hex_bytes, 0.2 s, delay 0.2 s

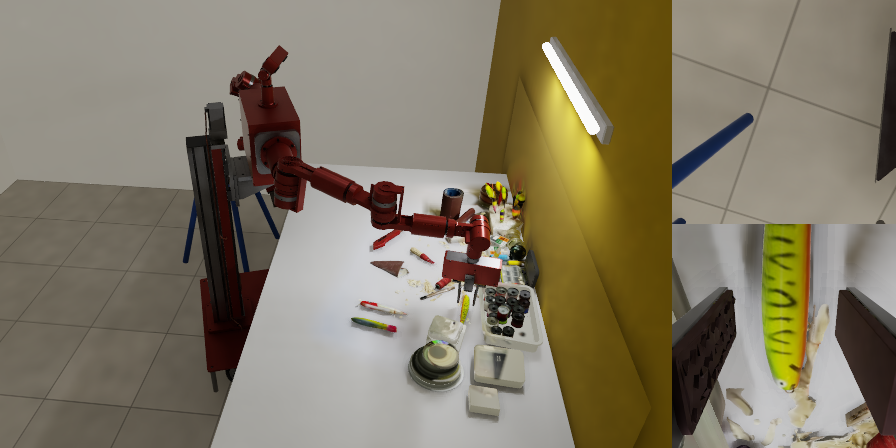R 400 1216 1367, 3 100 9, -96 0 28, 40. L -294 1476 2367, 17 98 4, 24 0 -97, 94. Base. Head -24 39. Camera 1259, 0 56 83, 100 0 0

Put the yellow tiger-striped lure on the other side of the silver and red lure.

810802882800800800959800800800800800800000800800800800800
